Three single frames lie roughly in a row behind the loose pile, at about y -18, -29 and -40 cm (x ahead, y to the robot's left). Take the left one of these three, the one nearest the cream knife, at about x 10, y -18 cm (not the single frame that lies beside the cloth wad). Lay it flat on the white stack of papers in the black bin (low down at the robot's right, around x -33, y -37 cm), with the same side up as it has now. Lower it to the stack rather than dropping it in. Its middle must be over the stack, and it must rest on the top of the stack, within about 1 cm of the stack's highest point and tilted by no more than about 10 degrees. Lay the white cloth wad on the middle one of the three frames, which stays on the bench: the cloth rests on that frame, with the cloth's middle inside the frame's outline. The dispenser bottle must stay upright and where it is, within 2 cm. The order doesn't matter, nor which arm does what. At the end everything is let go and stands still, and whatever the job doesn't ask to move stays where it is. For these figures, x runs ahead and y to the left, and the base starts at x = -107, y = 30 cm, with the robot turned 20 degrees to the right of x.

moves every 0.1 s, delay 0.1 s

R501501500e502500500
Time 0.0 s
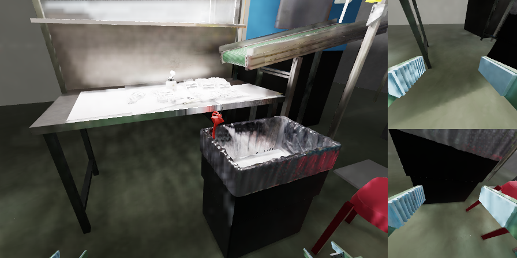C526 R601651341500537593596474510086e623645195 L401659341501535594600497500086e401648190 E500526

R502505500498499502500e508498502 L503504498
R505507500497499503500e516496504 L503504499
R509508500496499503500e524493506 L502503499
R513508501495498503500e532490509 L502503499
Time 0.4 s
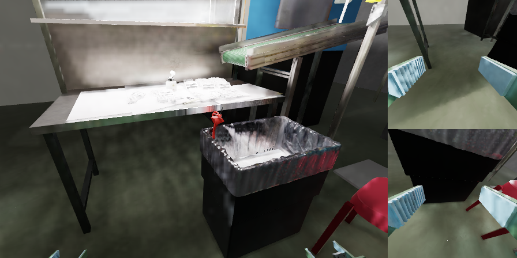C526 R603651341498539592596476512086e628643196 L400659341500534594600497501086e401648190 E500526

R519508502494498504500e539486511 L502503499
R523508502493499504500e545481513 L501501499
R527506503492499504500e550475516
R532503503491500504500e553469518
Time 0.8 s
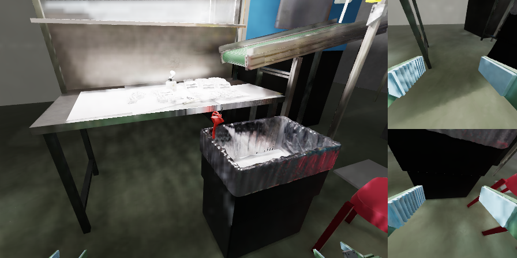C526 R611654342494547588597482516086e645636201 L400659341501534594600497500086e401648190 E500526

R536498503490501504500e554462520
R539492504489501504500e554455522
R541486504489503504500e552448523
R542479504489505503500e549440523
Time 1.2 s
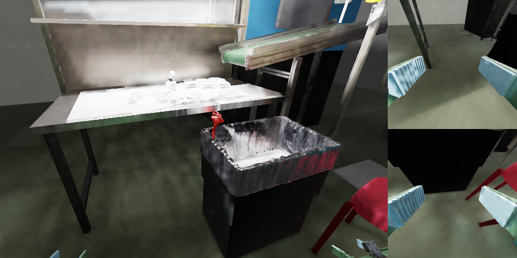C526 R627651344492559581598490516086e667618210 L400659341501535594600497500086e401648190 E500526

R542472504489505503500e545433524
R541465504489506503500e539426523
R537458504489508503500e531423523
R533450503490509502500e524418522
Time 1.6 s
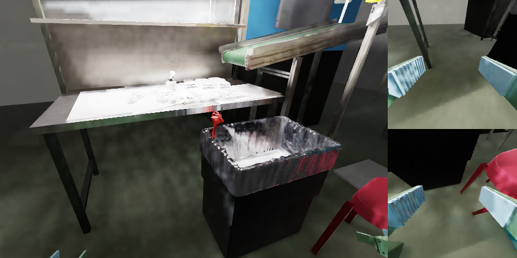C526 R644638346496571571600497509086e685589220 L400659341501535594600497500086e401647190 E500526

R527444502491509502500e515414519
R521440501491510501500e506413518
R512439500492511501500e498413518
R506435496493511501500e489415512 Le499506501
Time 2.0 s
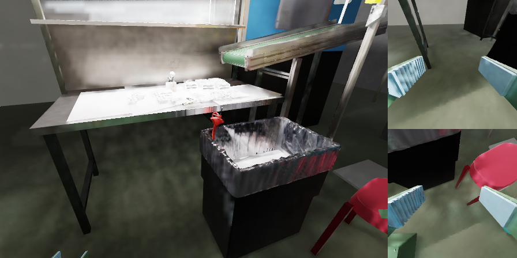C527 R655617349502579561600501496086e693558231 L402663338499535594600497502086e405650187 E500526

R499434496494511501500e480420509 Le499510501
R492436495495511501500e474423508 L501505501
R485438494495511501500e469427507 L500502500
R480442493495511501500e464434506
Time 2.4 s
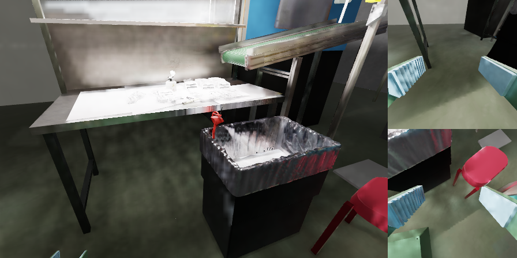C526 R652585345511584553598501478086e681520233 L401660341501535594600497500086e402648190 E500526

R476448492496510500500e462442503
R473453491497509500500e460448501
R471459490498508500500e461455499
R471465490498508500500e462462498
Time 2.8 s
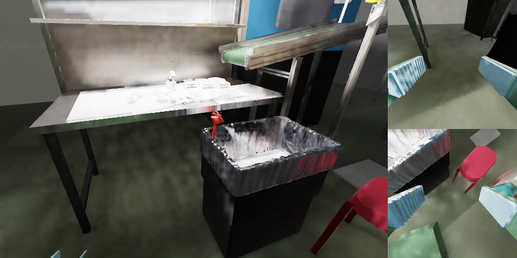C526 R641564342517587547594500465086e666496234 L401660341501535594600497500086e402647190 E500526

R474472491498507500500e465469499
R477477492498506501500e470476498
R481483494499505501500e477482498
R486489495499504500500e483488499
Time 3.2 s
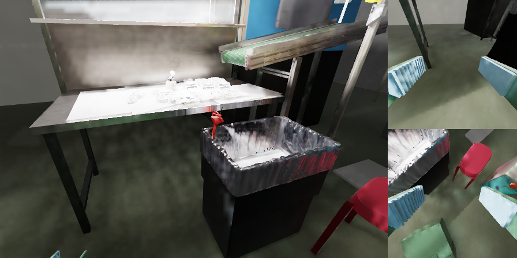C526 R630552338521588543590499457086e652483233 L401660341501535594600497500086e402647190 E500526

R493494497e490494499
R498498499e497498499
hold
hold
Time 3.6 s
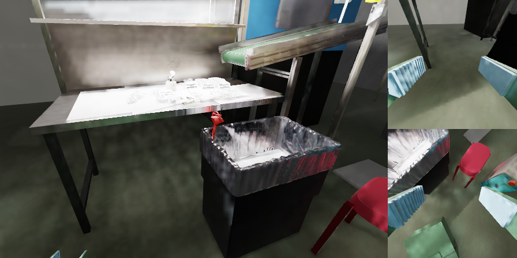C526 R627549337522588542589499455086e648480234 L401660341501535594600497500086e402647190 E500526

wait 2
B505499504
B510498509
B514496512
B517495515
B518494515
B519494516
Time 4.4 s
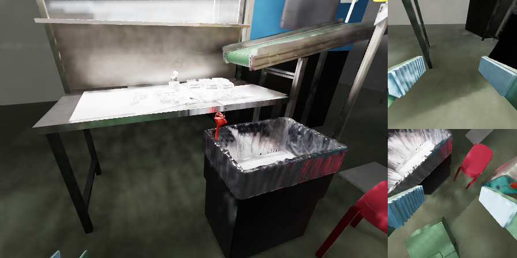C525 R627549339522588542589499455086e649480235 L402659342500535594600497501086e403647191 E500526

B519494516
B519495516
B518495517
B518495517
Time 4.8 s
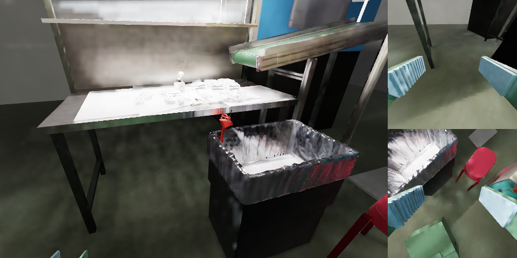C526 R629551342522588542590499456086e652481238 L403661342499535594600497502086e406649191 E500526

B518494516
B518494516
B518494516
B518494516
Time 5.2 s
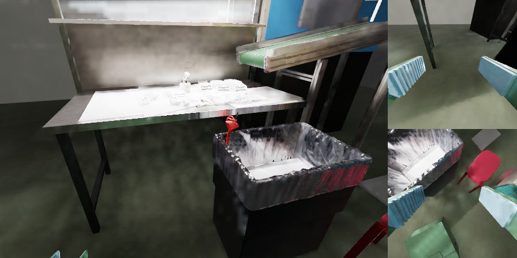C527 R627550336522588542589499455086e648481232 L401661339501535594600497500086e402648188 E500526

B518494517
B518494517
B519494517
B519494516
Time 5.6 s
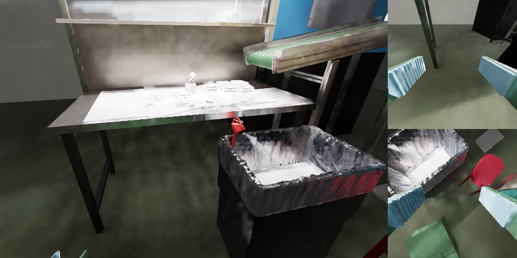C526 R627550337522588542589499454086e648480233 L401660342501535594600497500086e401648191 E500526

B519494516
B518494516
B518494516
B518494516
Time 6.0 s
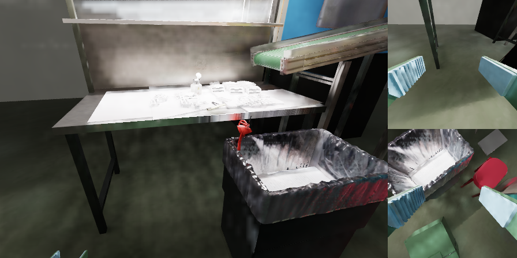C526 R624550338522588542589499454086e645481234 L399661343501535594600497500086e399649192 E500526

B518494516
B518494516
B518494517
B518494517
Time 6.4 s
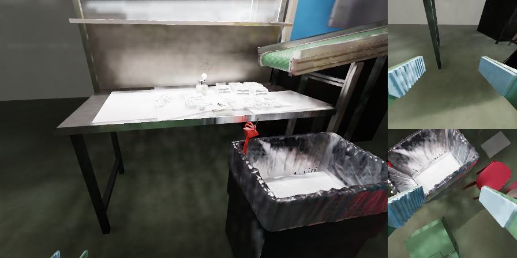C526 R626549337522588542589499455086e647480233 L400659340500535594600497501086e401647189 E500526

B518495517
B518495516
B518494516
B518494516
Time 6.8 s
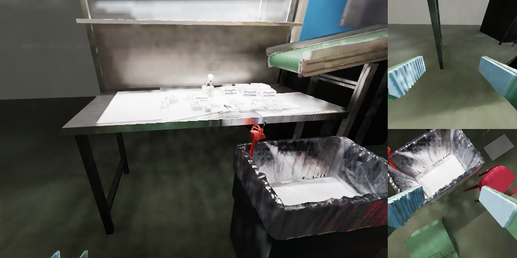C527 R626551336522588542589499455086e648481232 L400661338500535594600497501086e402649187 E500526

B518494516
B518494517
B518494517
B518494517
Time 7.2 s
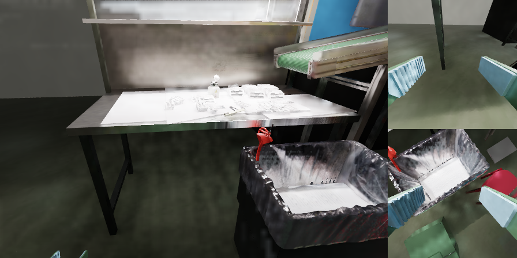C526 R627550338522588542589499455086e649480234 L401660340500535594600497501086e403648188 E500526

B518494516
B518494516
B518494516
B518494516
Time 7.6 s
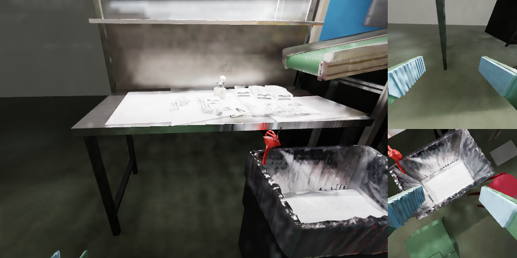C526 R625549336522588542589499455086e646479232 L399659340501535594600497500086e400647189 E500526

B518494516
B518494517
B519494516
B519494516
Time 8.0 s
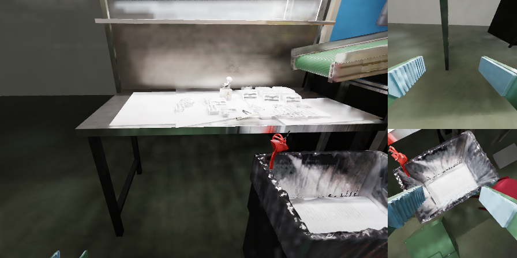C527 R627550339521588542590499456086e650480236 L401660338499535594600497502086e405648187 E500526

B519495517
B518495517
B518495517
B518495517
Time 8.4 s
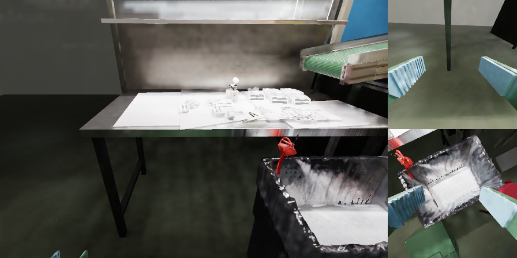C527 R626550338522588541589499454086e647481234 L400660343501535594600497500086e400648192 E500526

B518496516
B519496516
B519496516
B519496516
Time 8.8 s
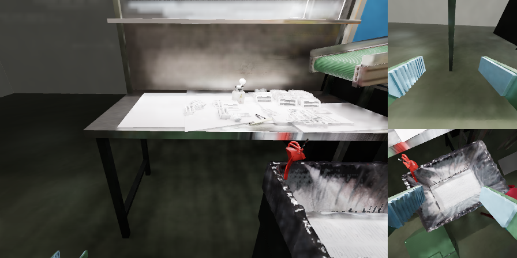C526 R627551336522588542589499455086e649482233 L401661339500535594600497501086e403649187 E500526

B519496516
B519496516
B519496517
B519496517
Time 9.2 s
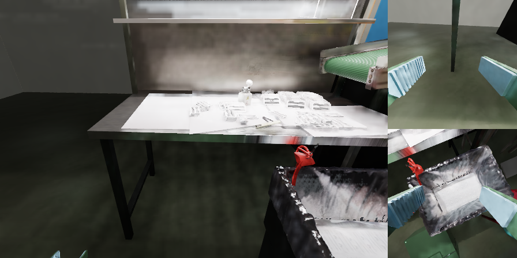C527 R627550336522588542589499455086e648480232 L401660339501535594600497501086e402648188 E500526

B518496516
B518496516
B518496516
B519496516
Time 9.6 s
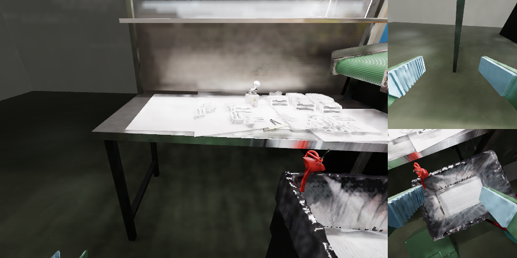C526 R626549337522588542589499454086e647479233 L400659341501535594600497500086e400647190 E500526

B519496517
B519496517
B519495516
B519495516
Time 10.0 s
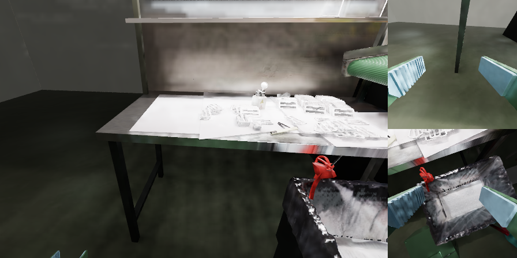C526 R626552338522588542589499455086e648482234 L400662340500535594600497501086e401650189 E500526

B519495516
B519496516
B518496517
B518496517
